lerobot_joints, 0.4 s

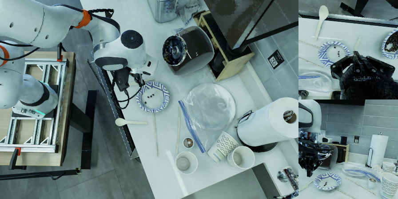R joints 2 -1 6 -142 0 142 -19, 465 72 73, -1 0 -100, -46 89 0, 6. Camera 533 -333 1071, -1 30 -95, 100 2 0
{"j1.pos": 2.5, "j2.pos": -0.9, "j3.pos": 6.3, "j4.pos": -142.1, "j5.pos": -0.2, "j6.pos": 141.9, "j7.pos": -18.8, "grip.pos": 7}

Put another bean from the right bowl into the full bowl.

{"j1.pos": 10.8, "j2.pos": -9.4, "j3.pos": 14.7, "j4.pos": -150.9, "j5.pos": 3.4, "j6.pos": 142.8, "j7.pos": -7.0, "grip.pos": 1}
